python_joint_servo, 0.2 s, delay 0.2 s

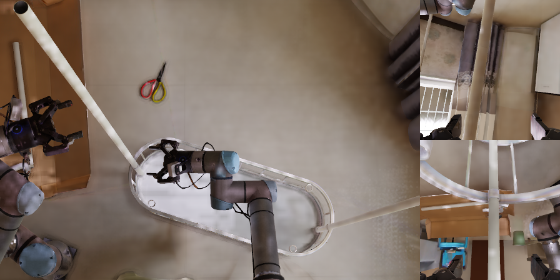R joints 111 -69 95 -131 -21 -73, 451 161 332, -24 91 -34, -97 -26 0, 87. L joints 74 -107 76 -138 -123 -1, 426 289 847, 65 -75 -14, 73 67 -13, 87. Camera 205 -130 2153, 21 6 -98, 34 -94 1
right.servo_j([1.936, -1.198, 1.656, -2.290, -0.373, -1.279])
right.gripper.move(0.087)
left.servo_j([1.297, -1.876, 1.321, -2.409, -2.141, -0.024])
left.gripper.move(0.087)

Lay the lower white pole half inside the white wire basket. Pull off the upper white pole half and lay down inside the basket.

left.servo_j([1.309, -1.820, 1.212, -2.526, -2.268, 0.018])
